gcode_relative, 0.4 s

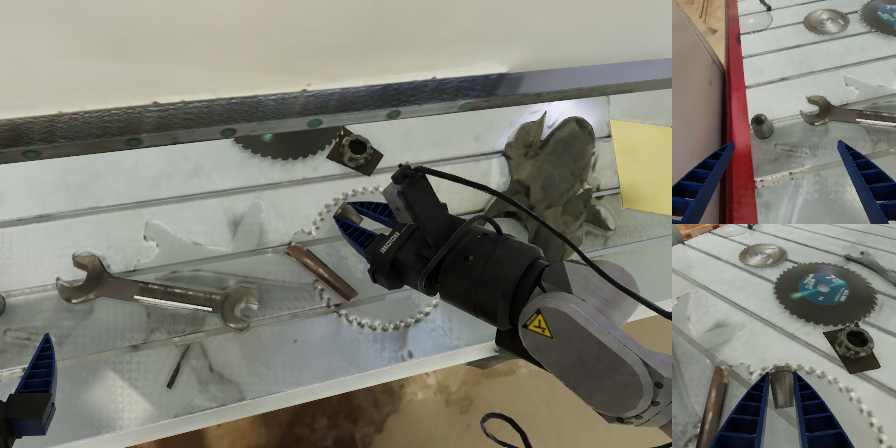R 340 -160 38, 65 51 -56, 62 -79 0, 22. L 233 226 87, 79 -12 -60, -16 -99 -2, 102. Camera 120 -1 603, 34 -23 -91, -19 -97 17

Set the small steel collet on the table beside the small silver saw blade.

T1 G91 G1 X27.9 Y37.5 Z1.0 A0.3 B0.2 C8.8 S0.0
